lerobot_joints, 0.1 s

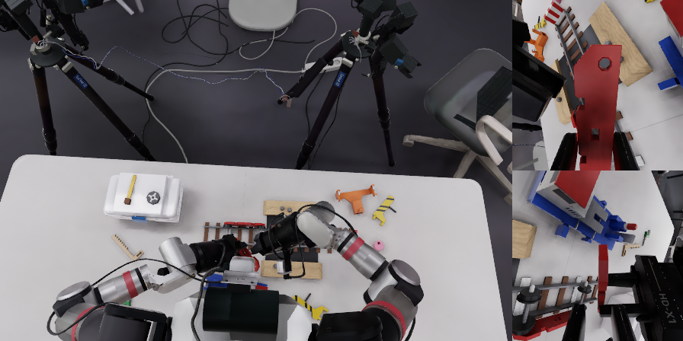R joints -42 -41 43 -95 93 -66 -76, 256 -20 164, -26 65 -71, -28 65 70, 22. L joints -22 46 -48 -113 -139 -33 -12, 254 38 127, 27 -66 -70, -69 37 -62, 31. Camera 46 -34 1358, 37 2 -93, 5 -100 -1
{"right_j1.pos": -42.5, "right_j2.pos": -41.3, "right_j3.pos": 43.3, "right_j4.pos": -94.9, "right_j5.pos": 93.0, "right_j6.pos": -66.4, "right_j7.pos": -76.4, "right_grip.pos": 25, "left_j1.pos": -21.7, "left_j2.pos": 45.7, "left_j3.pos": -47.8, "left_j4.pos": -112.9, "left_j5.pos": -138.9, "left_j6.pos": -33.3, "left_j7.pos": -12.4, "left_grip.pos": 35}

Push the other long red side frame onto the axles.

{"right_j1.pos": -42.3, "right_j2.pos": -38.0, "right_j3.pos": 45.8, "right_j4.pos": -93.2, "right_j5.pos": 96.2, "right_j6.pos": -64.4, "right_j7.pos": -75.7, "right_grip.pos": 26, "left_j1.pos": -21.6, "left_j2.pos": 45.7, "left_j3.pos": -47.8, "left_j4.pos": -112.9, "left_j5.pos": -138.9, "left_j6.pos": -33.3, "left_j7.pos": -12.4, "left_grip.pos": 0}
